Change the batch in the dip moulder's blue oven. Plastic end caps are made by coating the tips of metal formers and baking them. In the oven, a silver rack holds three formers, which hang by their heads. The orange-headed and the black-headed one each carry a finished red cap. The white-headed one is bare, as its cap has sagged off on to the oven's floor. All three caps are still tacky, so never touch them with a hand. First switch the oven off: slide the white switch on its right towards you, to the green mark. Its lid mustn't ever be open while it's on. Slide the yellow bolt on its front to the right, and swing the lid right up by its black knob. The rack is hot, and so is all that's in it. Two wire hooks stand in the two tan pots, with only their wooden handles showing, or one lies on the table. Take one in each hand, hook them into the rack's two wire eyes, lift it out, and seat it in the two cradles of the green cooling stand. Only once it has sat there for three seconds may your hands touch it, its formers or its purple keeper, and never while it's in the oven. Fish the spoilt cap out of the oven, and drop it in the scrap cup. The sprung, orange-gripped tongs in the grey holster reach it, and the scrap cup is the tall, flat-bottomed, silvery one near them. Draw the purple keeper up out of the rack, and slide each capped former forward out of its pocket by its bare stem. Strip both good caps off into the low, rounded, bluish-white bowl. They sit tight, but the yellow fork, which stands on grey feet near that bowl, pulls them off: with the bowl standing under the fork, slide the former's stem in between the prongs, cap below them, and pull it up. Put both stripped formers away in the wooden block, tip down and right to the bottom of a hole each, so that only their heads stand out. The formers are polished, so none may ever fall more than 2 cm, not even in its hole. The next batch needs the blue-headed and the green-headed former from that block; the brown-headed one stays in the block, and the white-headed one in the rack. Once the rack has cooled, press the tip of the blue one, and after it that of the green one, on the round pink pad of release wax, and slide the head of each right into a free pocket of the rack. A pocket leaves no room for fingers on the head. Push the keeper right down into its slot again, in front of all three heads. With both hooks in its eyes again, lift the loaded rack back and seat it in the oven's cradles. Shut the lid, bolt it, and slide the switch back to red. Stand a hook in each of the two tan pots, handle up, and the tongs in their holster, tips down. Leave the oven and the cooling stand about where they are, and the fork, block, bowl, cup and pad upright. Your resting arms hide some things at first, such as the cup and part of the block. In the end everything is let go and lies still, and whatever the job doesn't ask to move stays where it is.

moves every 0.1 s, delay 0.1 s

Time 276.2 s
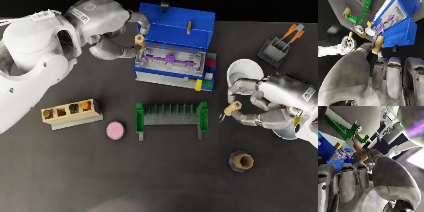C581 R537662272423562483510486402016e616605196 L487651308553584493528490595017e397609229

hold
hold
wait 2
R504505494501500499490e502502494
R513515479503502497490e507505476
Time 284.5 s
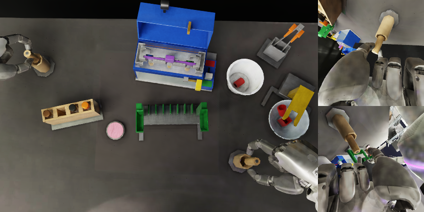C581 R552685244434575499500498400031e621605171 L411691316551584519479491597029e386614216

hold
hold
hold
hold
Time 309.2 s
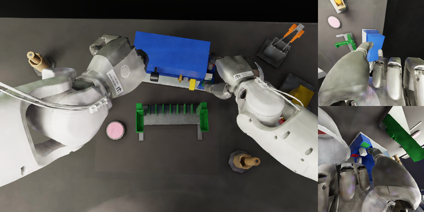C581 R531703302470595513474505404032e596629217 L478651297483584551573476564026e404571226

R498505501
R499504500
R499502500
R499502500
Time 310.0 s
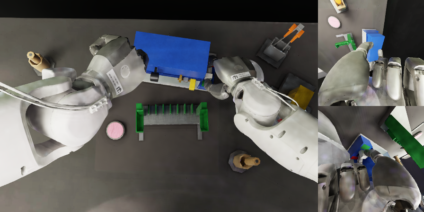C581 R531705302470595513474505404012e595630218 L478651297483584551573476564026e404571226

R500500500500500500490
R500500503
R501500505
R501500505
R501500505
R500500503
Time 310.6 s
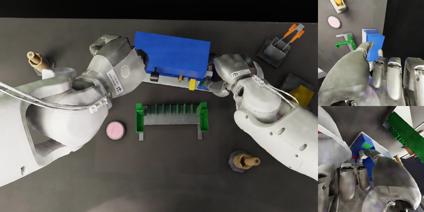C581 R531705305470595513474505404012e594630219 L478651297483584551573476564026e404571226

R500500503
R501500503
R501500503
R500500503
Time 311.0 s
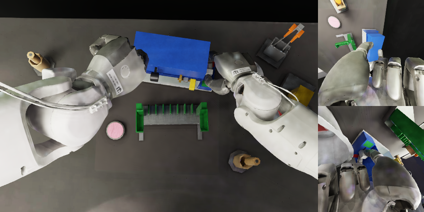C581 R531705306470595513474505404012e594630219 L478651297483584551573476564026e404571226

R500500503
R501500504
R501500503
R500500502
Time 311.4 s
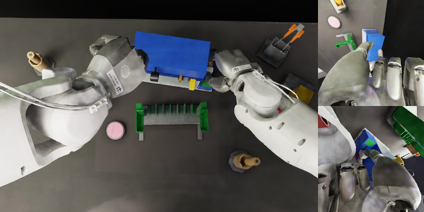C581 R531705307470595513474505404012e593630220 L478651297483584551573476564026e404571226

R500500503
R500500502
R500500502
R501500503
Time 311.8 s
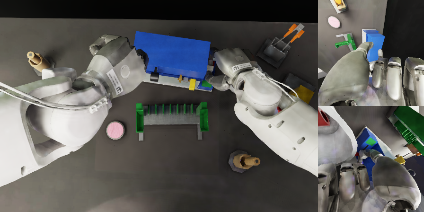C581 R531705308470595513474505404012e592630220 L478651297483584551573476564026e404571226

R500500502
hold
hold
hold
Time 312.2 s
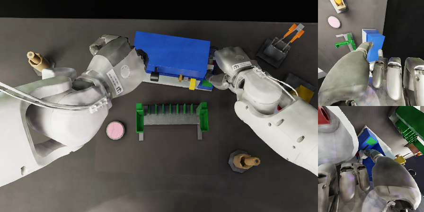C581 R532705309470595513474505404012e592630221 L478651297483584551573476564026e404571226

hold
R500500501500500500519
R500500501500500500519
R500500500500500500513
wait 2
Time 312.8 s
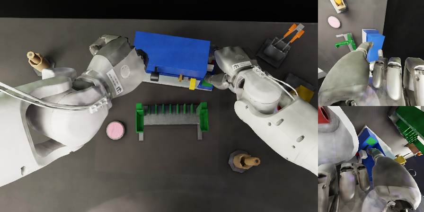C581 R531705309470595513474505404027e592630220 L478651297483584551573476564026e404571226

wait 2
R502494499
R504489497
R504490498
R503490498
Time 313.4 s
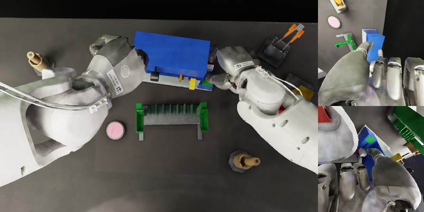C581 R533702308470595513474505403027e594628220 L478651297483584551573476564026e404571226

R503488497
R503493498
R502498500
hold
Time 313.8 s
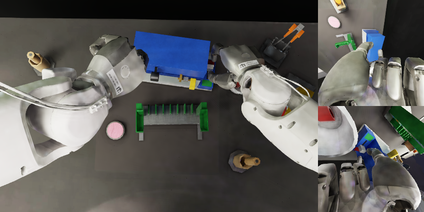C581 R534699308470595513474505404027e597626219 L478651297483584551573476564026e404571226

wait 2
R510486505e506492498
R533453513500498500500e518473494
R547429515501497500500e525460488
R538441509e520468488
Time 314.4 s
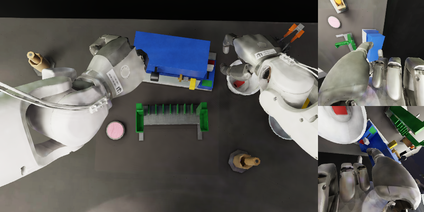C581 R545681312470595512477505403027e601620217 L478651297483584551573476564026e404571226

R516476503e508488494
R502497500
hold
hold
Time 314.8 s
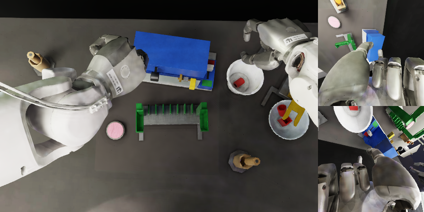C581 R549675313470594513477506403027e605614215 L478651297483584551573476564026e404571226

hold
hold
hold
hold
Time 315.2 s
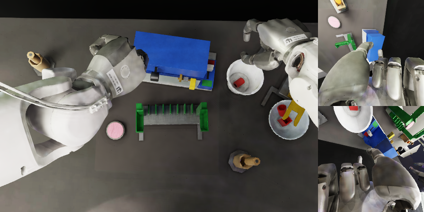C581 R549675313470595513477506403027e605614215 L478651297483584551573476564026e404571226

hold
hold
hold
hold
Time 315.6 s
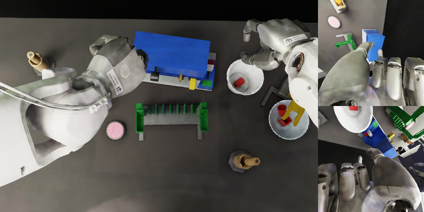C581 R549675313470595513477506403027e605614215 L478651297483584551573476564026e404571226

hold
hold
hold
hold
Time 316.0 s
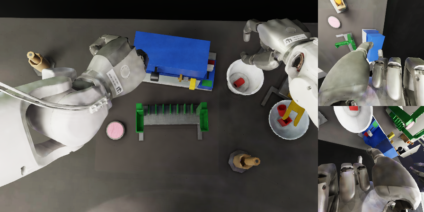C581 R549675313470595513477506403027e605614215 L478651297483584551573476564026e404571226

done
